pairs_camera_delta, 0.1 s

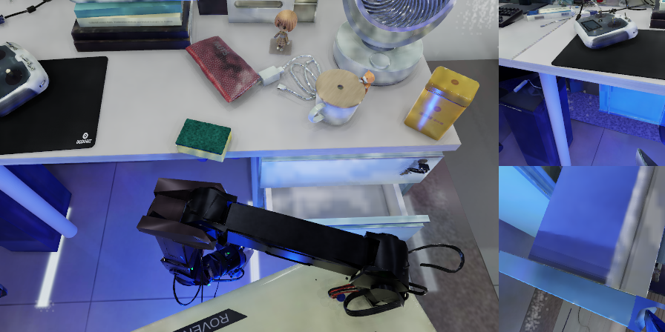R 21 192 873, 66 -21 72, 39 -73 -57, 87. L -434 145 484, -40 -65 64, 91 -31 26, 87. Camera 597, 0 -51 -86

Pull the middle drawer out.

R: position x=-6 y=+51 z=-7 rotation rx=-4.9 ry=+0.4 rz=+13.7 grip=-1 | L: position x=+0 y=+0 z=+0
